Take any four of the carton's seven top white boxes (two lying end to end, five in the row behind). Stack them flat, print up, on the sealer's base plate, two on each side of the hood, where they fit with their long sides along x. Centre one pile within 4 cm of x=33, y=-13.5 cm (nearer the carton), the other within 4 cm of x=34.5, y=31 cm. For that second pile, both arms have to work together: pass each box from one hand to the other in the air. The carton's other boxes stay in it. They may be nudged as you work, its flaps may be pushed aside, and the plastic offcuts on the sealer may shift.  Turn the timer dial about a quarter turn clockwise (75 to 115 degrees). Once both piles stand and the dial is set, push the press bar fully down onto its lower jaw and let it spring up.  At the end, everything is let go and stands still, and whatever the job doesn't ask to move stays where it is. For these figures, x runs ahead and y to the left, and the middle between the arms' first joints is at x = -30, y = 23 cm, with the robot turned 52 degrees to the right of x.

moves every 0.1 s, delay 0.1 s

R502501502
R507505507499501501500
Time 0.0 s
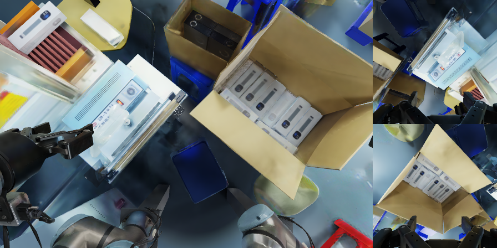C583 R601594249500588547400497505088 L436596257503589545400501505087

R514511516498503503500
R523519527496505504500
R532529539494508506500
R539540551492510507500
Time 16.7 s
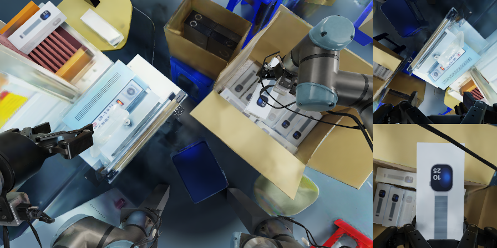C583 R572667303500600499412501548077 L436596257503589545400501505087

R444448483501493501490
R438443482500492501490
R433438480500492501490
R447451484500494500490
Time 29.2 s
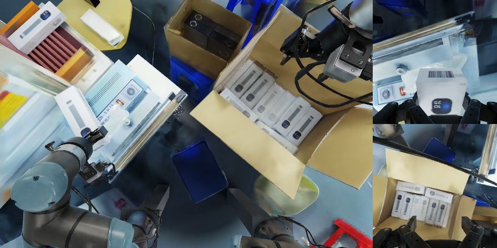C583 R567608291500600500413500549088 L411654255476590537417500444077

L432530423499474500490
L447525436499479500490
L466518456499486500490
L480511473500492500490
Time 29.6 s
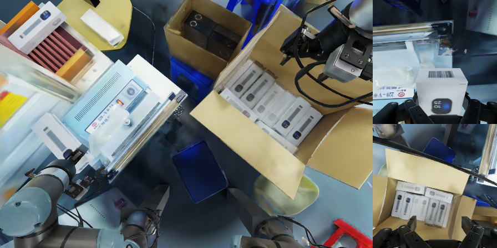C583 R567608291500600500413500549088 L395661237469590531431500428077

L490506486500496500490
L495503493
L498502497
L499501498
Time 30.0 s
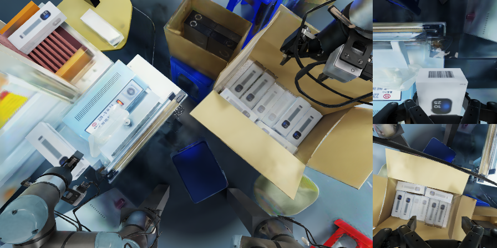C583 R567608291500600500413500549088 L391663232467590529434500425077

hold
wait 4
L500502502
L500509505
L499519509
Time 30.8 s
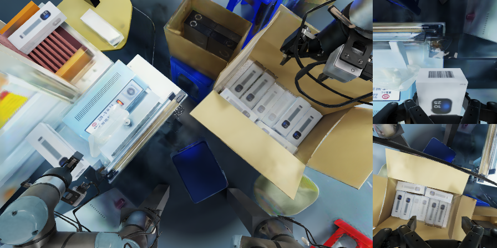C583 R567608291500600500413500549088 L391663232467590529434500424077

L498531512
L496541513
L495550512
L495555509
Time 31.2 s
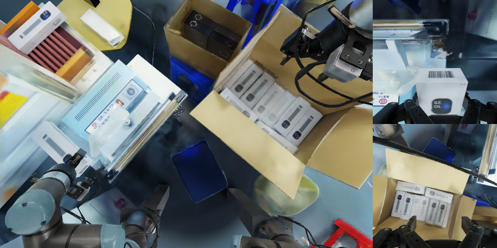C583 R567608291500600500413500549088 L390669235467590529434500425077

L494556504
L495554499
L495548495
L496540492
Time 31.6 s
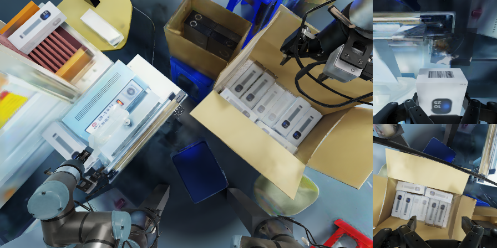C583 R567608291500600500413500549088 L389683237467590529434500425077

L497530492
L498519494
L499511496
L499506498
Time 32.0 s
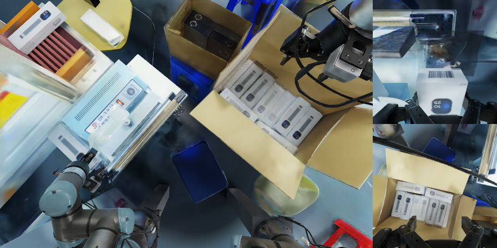C583 R567608291500600500413500549088 L388691235467590529434500425077

L499503499
hold
hold
hold
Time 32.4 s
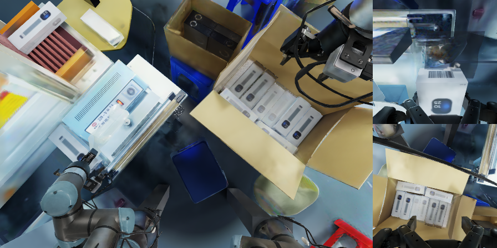C583 R567608291500600500413500549088 L388692235467590529434500425077

L500501500
L500503500
L500504500
L500504500
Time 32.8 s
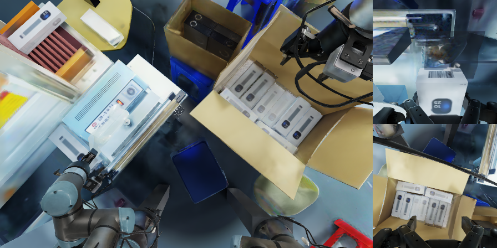C583 R567608291500600500413500549088 L388692235467590529434500425077

L501503500500500500514
L501502500500500500511
L501501500500500500511
L500500500500500500511
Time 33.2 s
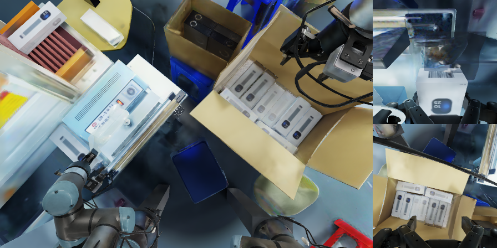C583 R567608291500600500413500549088 L388693234467590529434500424077

L501481500500500500510
L501462500
L510444499500501500500
L518432497
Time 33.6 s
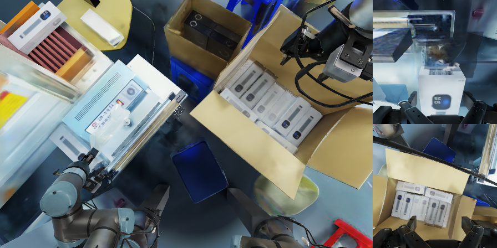C583 R567608291500600500413500549088 L388689235467590529434500425088

L530426494500503500500
L539424491500504500500
L545422489500504500500
L548422488500504500500
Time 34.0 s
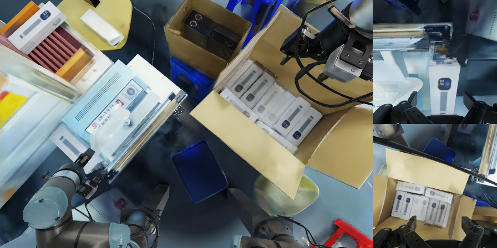C583 R567608291500600500413500549088 L396670234468590529433500426088

L537441489500503500500
L537441489500503500500
L538439489500504501500
L543433489500504501500
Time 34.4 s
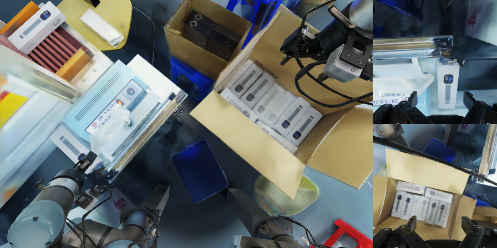C583 R567608291500600500413500549088 L405657232469590530431500428088

L546427489501504500500
L535443491501503500500
L523460493
L512477495
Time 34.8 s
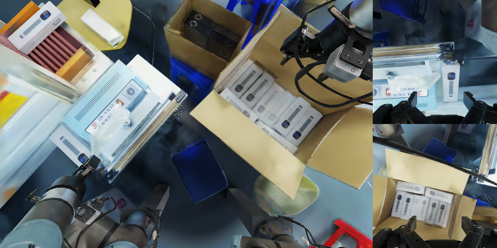C583 R567608291500600500413500549088 L416640230469590531428500430088

L506488497
L503494498
L501497499
hold
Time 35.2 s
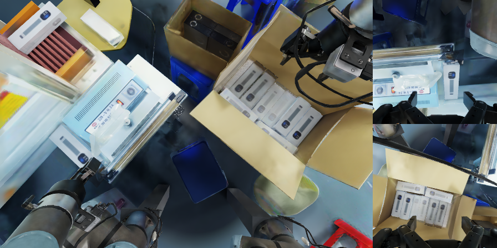C583 R567608291500600500413500549088 L418636229470590532428500431088

hold
L499502500
L499502500
L499502501
L499502500
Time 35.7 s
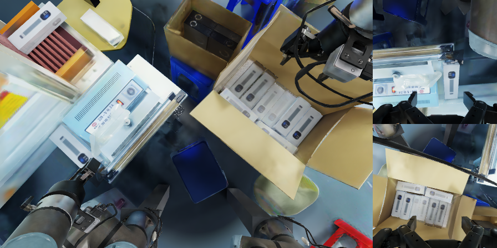C583 R567608291500600500413500549088 L418636229470590532428500431088

hold
hold
hold
hold
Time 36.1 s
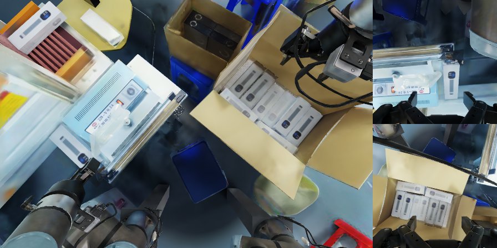C583 R567608291500600500413500549088 L418637229470590532428500431088

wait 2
R501504503
R504515513501501501500
R508533528
R514557545501503503500
R520581560502504504500
R527604570502506505500
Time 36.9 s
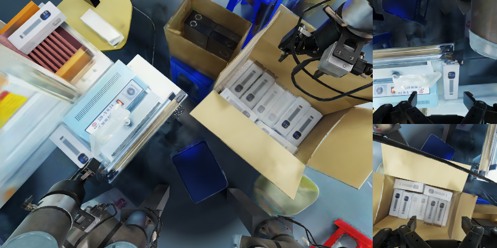C583 R568615297499600501413499550088 L418637229470590532428500431088

R522587556502505504500
R526603558502506504500
R530620558503507505500
R525599545502505504500
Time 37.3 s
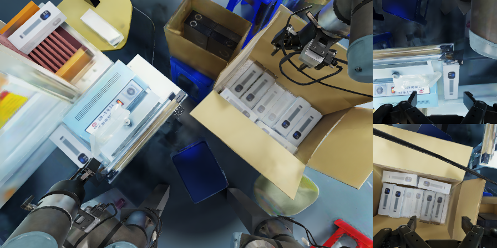C583 R575640314495600503416494554088 L418637229470590532428500431088

R529618546503506504500
R531633541503507505500
R525609531503506504500
R527625526503507505500
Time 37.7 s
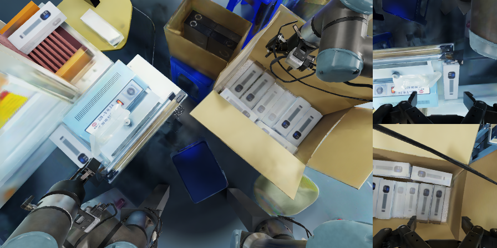C583 R581665324492600506419490558088 L418637229470590532428500431088

R528635519504507505500
R522609512503505504500
R523618506503506504500
R521620498503506505500
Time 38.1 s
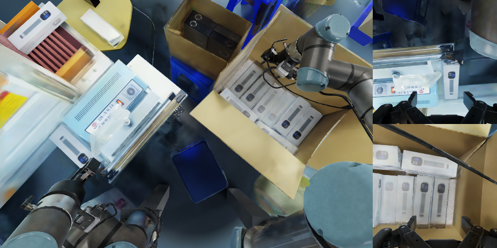C583 R588694330489599509423486562088 L418637229470590532428500431088

R520625492503507505500
R518622486503507505500
R514610482503506504500
R511591481503505503500
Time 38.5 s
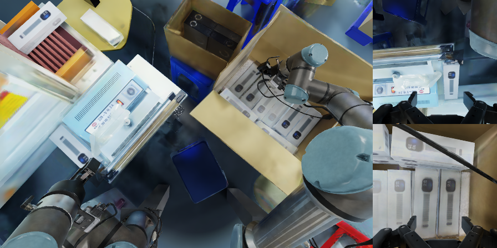C583 R593723329486598513427481565088 L418637229470590532428500431088

R507567483502504503500
R504543488501502502500
R502525492
R500513495
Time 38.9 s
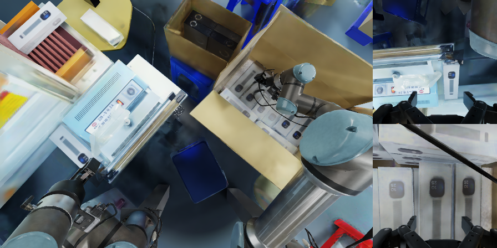C583 R595740325484598515429478567088 L418637229470590532428500431088

R500507497
R500504498
R500502498
hold
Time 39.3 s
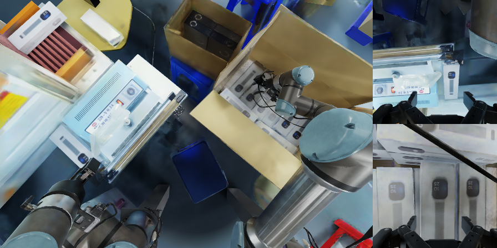C583 R595743325484597515430478567088 L418637229470590532428500431088

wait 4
R500502501
R499504502
R499506502
R499507503
R499508503
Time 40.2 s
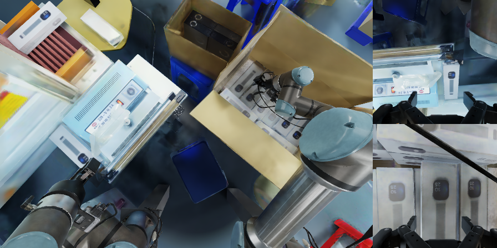C583 R595744324483597515430478567088 L418637229470590532428500431088

R499508503
R499507502
R499507502
R499506502
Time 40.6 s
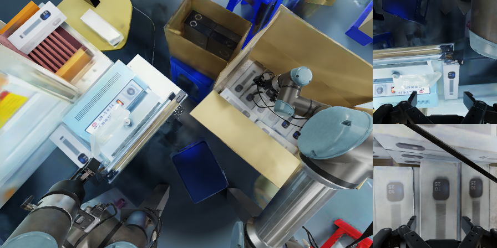C583 R595745325483597515430478567088 L418637229470590532428500431088

R499506502
R498505502
R498505502
R498504502
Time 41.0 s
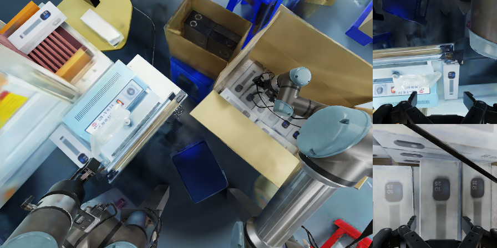C583 R595747325483597515430478567088 L418637229470590532428500431088

R498504502
R498504502
R498504502
R498505502
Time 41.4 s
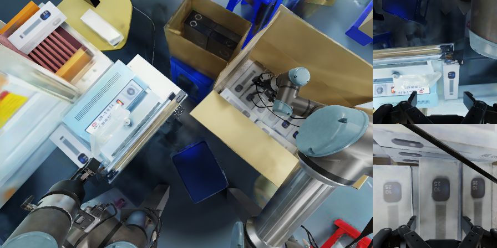C583 R594748325483597515430478567088 L418637229470590532428500431088

R499505502
R499505501
R500504501
R500503501
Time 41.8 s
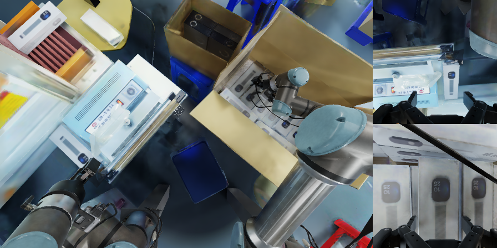C583 R594749326483597515430478567088 L418637229470590532428500431088

R500502501
R500502501
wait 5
R500502499
R501502498
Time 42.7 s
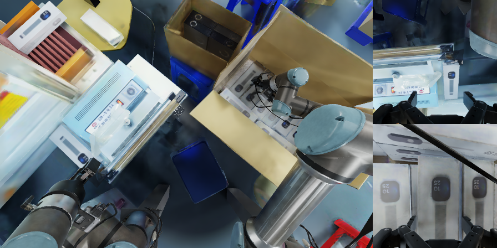C583 R594749326484597515430478567088 L418637229470590532428500431088

R502502497
R502502496
R503502496
R503502495
R503502495
R504501494
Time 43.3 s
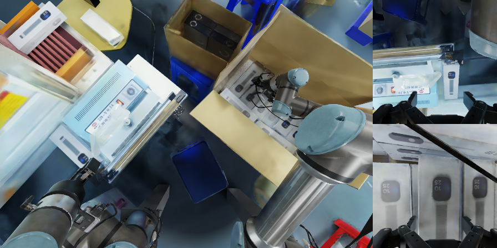C583 R594749326483597516429477567088 L418637229470590532428500431088

R504501494
R504501494
R504501494
R503501494
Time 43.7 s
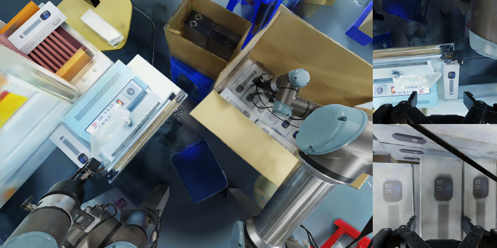C583 R595749325484597516429477567088 L418637229470590532428500431088

R503501494
R503501495
R503501495
R503501495
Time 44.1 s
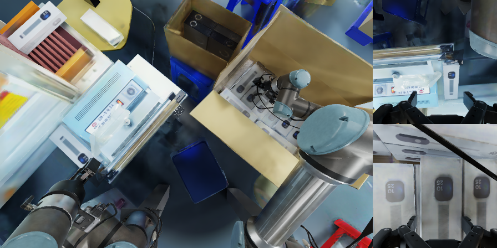C583 R596749324484597516430477567088 L418637229470590532428500431088

R502501496
R502501497
R501501497
R501501497
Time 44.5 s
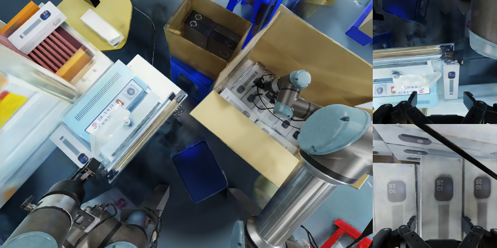C583 R596749324484597516429477567088 L418637229470590532428500431088

R501501497
R500501498
R500501498
R500501498
R500498498
R500495498
R499496499
R497497501
R497499502
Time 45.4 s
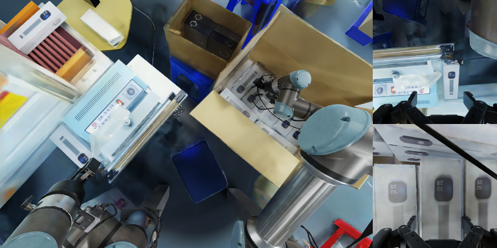C583 R596749323483597515430478567088 L418637229470590532428500431088

R498501503
R500502501
R502503498
R505504495
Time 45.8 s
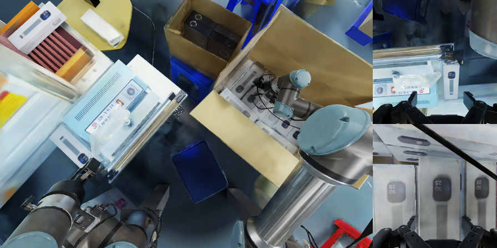C583 R596749324484597515430478567088 L418637229470590532428500431088

R507504493
R509505492498500498500
R509504492496500496500
R510503492495500494500
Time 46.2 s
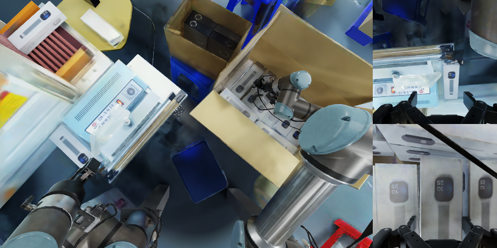C583 R597750323484598515429478567088 L418637229470590532428500431088

R508503493495500494500
R506502497494500494500
R505501501494500494500
R504501503494500494500
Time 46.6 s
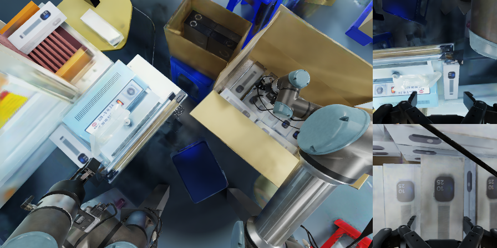C583 R600751321489599511428484568088 L418637229470590532428500431088

R503502504494500494500
R503502505494500494500
R502501505495500494500
R502501504496500496500
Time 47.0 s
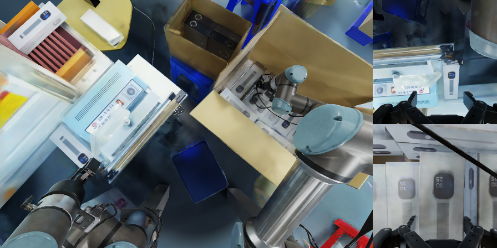C583 R600751322494600506428492569088 L418637229470590532428500431088

R502501503497500497500
R502501502498500498500
R502501502
R502502502498500498500
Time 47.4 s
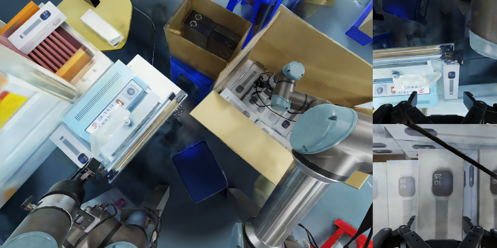C583 R601752323497600503428496569088 L418637229470590532428500431088

R502502503
R502502503
R502502503
R502502503499500499500
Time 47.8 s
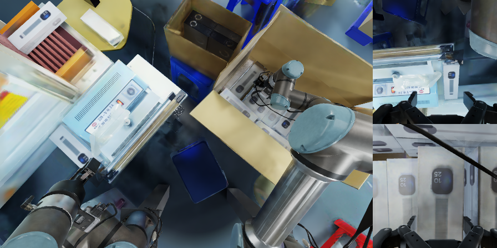C583 R602752324498600502428497569088 L418637229470590532428500431088

R502502502499500498500
R502502502
R502502502498500498500
R501501502
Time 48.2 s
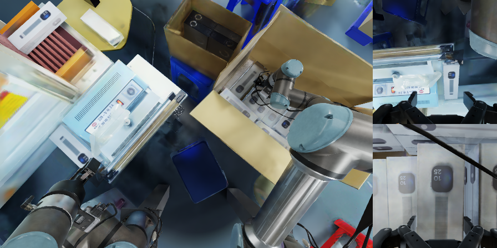C583 R602753324499600501428499569088 L418637229470590532428500431088

hold
hold
hold
hold
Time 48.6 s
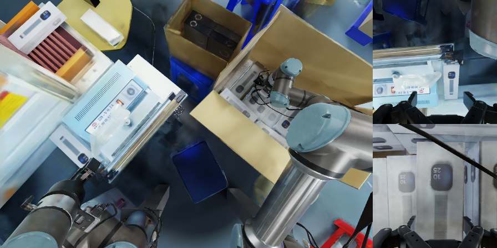C583 R603753325500600500428500569088 L418637229470590532428500431088

hold
hold
hold
R500500500500500500474
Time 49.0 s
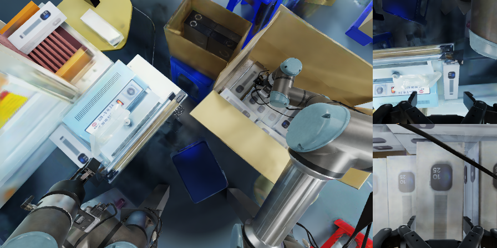C583 R602753325500600500428501569088 L418637229470590532428500431088

R500500500500500500474
R500500500500500500474
hold
R500500500500501500485
